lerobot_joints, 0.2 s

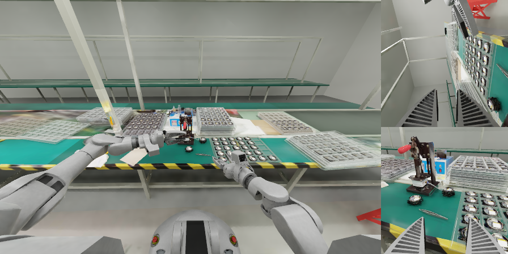R joints -101 -9 -2 -142 2 -42 8, 374 -149 107, 90 24 -37, 26 -96 2, 74. L joints 41 46 27 -69 62 -66 19, 438 67 211, 35 -93 -8, 7 11 -99, 33. Base. Camera -120 25 597, 86 0 -50, 0 -100 0
{"right_j1.pos": -101.4, "right_j2.pos": -9.0, "right_j3.pos": -2.1, "right_j4.pos": -142.4, "right_j5.pos": 2.2, "right_j6.pos": -41.5, "right_j7.pos": 8.5, "right_grip.pos": 62, "left_j1.pos": 40.7, "left_j2.pos": 46.4, "left_j3.pos": 26.7, "left_j4.pos": -69.3, "left_j5.pos": 61.8, "left_j6.pos": -65.8, "left_j7.pos": 18.9, "left_grip.pos": 28, "forward.pos": 0.0, "left.pos": 0.0, "turn_left.pos": 0.0}

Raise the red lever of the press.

{"right_j1.pos": -101.4, "right_j2.pos": -9.0, "right_j3.pos": -2.1, "right_j4.pos": -142.4, "right_j5.pos": 2.2, "right_j6.pos": -41.5, "right_j7.pos": 8.5, "right_grip.pos": 62, "left_j1.pos": 40.7, "left_j2.pos": 46.4, "left_j3.pos": 26.7, "left_j4.pos": -69.3, "left_j5.pos": 61.8, "left_j6.pos": -65.8, "left_j7.pos": 18.9, "left_grip.pos": 29, "forward.pos": 7.3, "left.pos": 6.2, "turn_left.pos": 0.0}
